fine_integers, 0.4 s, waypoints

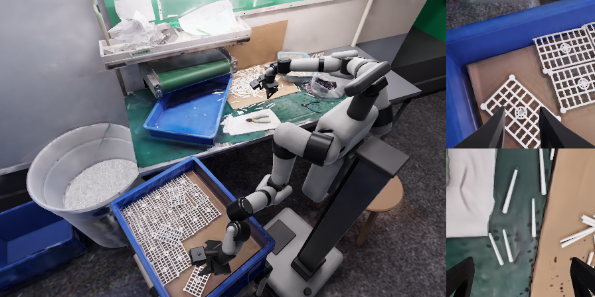R 533 -225 104, 15 -1 -99, 97 -20 15, 70. L 28 601 111, 28 64 -72, 92 -39 1, 25. Camera -212 714 983, 50 -43 -75, -65 -76 0
53304,-22502,10387,23497,19155,1615,7004,2845,60105,11056,-21456,-14365,-8828,2497

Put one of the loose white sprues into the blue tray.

53333,-22562,10507,23484,19134,1588,6751,2836,60106,11036,-21459,-14368,-8825,2564
